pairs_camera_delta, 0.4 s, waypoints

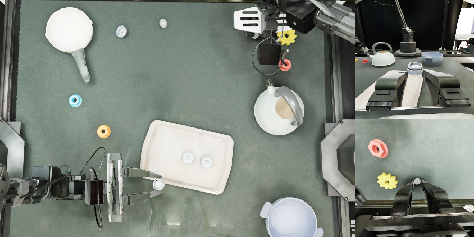R 207 -227 882, -2 11 99, -100 0 -2, 18. L -46 147 748, 100 -1 -5, 0 99 -11, 24. Camera 856, 3 -11 -99

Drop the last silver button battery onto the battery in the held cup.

R: position x=-20 y=+29 z=-56 rotation rx=+0.1 ry=+0.1 rz=+0.1 grip=-18 | L: position x=+0 y=+0 z=+0 grip=-9
